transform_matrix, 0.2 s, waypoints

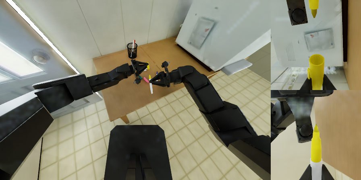R 470 -69 124, 0 93 -38, 11 -37 -92, 10. L 592 -49 133, 28 -95 11, 12 -8 -99, 11. Base. Camera 220 25 470, 50 -1 -87, -1 -100 0
right matrix: 0.994 0.112 -0.002 0.470 0.044 -0.374 0.926 -0.069 0.103 -0.921 -0.377 0.124; gripper: 0.010
left matrix: -0.951 0.123 0.285 0.592 -0.295 -0.078 -0.952 -0.049 -0.095 -0.989 0.110 0.133; gripper: 0.011
base: 0.000 0.000 0.000

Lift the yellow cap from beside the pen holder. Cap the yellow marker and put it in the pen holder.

right matrix: 0.994 0.113 -0.002 0.473 0.043 -0.360 0.932 -0.069 0.104 -0.926 -0.362 0.123; gripper: 0.000
left matrix: -0.952 0.119 0.282 0.578 -0.294 -0.107 -0.950 -0.055 -0.083 -0.987 0.137 0.136; gripper: 0.000
base: 0.000 0.000 0.001
